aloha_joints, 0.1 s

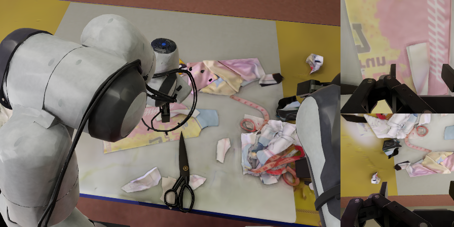R joints -4 -62 -7 -160 -3 126 -8, 348 -295 403, 47 -1 -88, 1 100 0, 88. L joints -32 17 14 -139 -7 155 62, 468 94 44, -1 2 -100, 97 24 -1, 66. Camera -75 -4 968, 50 7 -86, 14 -99 0
[-0.566, 0.297, 0.236, -2.420, -0.124, 2.702, 1.088, 0.75, -0.069, -1.086, -0.119, -2.789, -0.045, 2.192, -0.136, 1.00]

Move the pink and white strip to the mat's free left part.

[-0.547, 0.331, 0.215, -2.406, -0.161, 2.733, 1.126, 0.75, -0.069, -1.086, -0.119, -2.790, -0.045, 2.192, -0.136, 1.00]
